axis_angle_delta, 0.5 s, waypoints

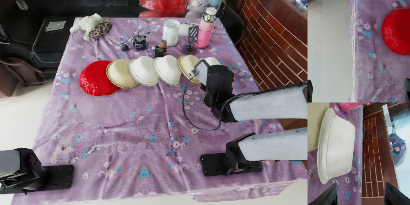R 319 -326 112, 85 -46 -26, 5 -43 90, 51. L 273 358 307, 48 1 -88, 1 -100 0, 98. Camera -101 -13 561, 55 -8 -83, -8 -100 5

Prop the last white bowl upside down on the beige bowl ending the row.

right position: -2.5 -6.8 7.4; rotation: 0.55 -0.05 -0.83 13.4; gripper: 5.2
left position: -0.1 0.0 0.0; rotation: 0.22 0.97 -0.04 0.1; gripper: 9.8
